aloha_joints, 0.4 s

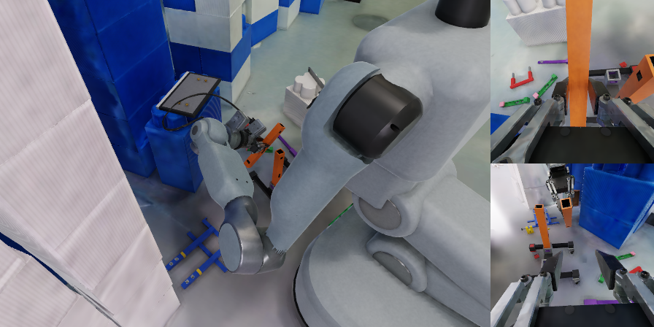R joints -55 14 -18 95 41 23 -40, 357 -207 289, 28 84 -46, 96 -27 10, 47. L joints 52 -65 -7 -90 14 1 73, 392 -7 231, 1 -78 -62, -98 12 -17, 24. Camera -143 566 1000, 50 -44 -75, -66 -75 0
[0.913, -1.132, -0.128, -1.575, 0.240, 0.022, 1.274, 0.24, -0.957, 0.243, -0.313, 1.665, 0.707, 0.405, -0.695, 0.46]

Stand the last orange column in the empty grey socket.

[0.826, -1.190, -0.046, -1.437, 0.047, -0.069, 1.288, 0.00, -0.957, 0.243, -0.313, 1.665, 0.707, 0.405, -0.695, 0.47]
